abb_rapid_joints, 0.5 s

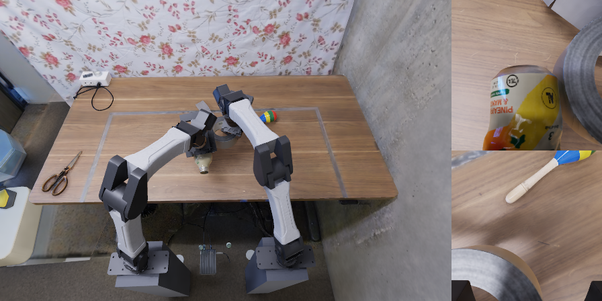R joints 23 129 123 -68 19 45, 449 -93 108, 37 -20 -91, -43 -90 3, 31. L joints -33 108 87 -42 -17 -39, 376 35 102, 53 1 -85, 16 -98 8, 62. Camera -139 -34 899, 55 -3 -84, -4 -100 1
T_ROB_R: MoveAbsJ [22.8,129.2,122.9,-67.5,19.3,45.0], vmax, fine, tool0;
T_ROB_R: g_MoveTo 31.1;
T_ROB_L: MoveAbsJ [-32.7,107.9,87.2,-42.2,-17.4,-39.3], vmax, fine, tool0;
T_ROB_L: g_MoveTo 62.0;

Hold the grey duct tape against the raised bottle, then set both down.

T_ROB_R: MoveAbsJ [20.3,126.1,106.3,-53.4,17.9,42.0], vmax, fine, tool0;
T_ROB_R: g_MoveTo 0.0;
T_ROB_L: MoveAbsJ [-27.9,110.0,81.5,-31.7,-14.3,-34.7], vmax, fine, tool0;
T_ROB_L: g_MoveTo 21.9;
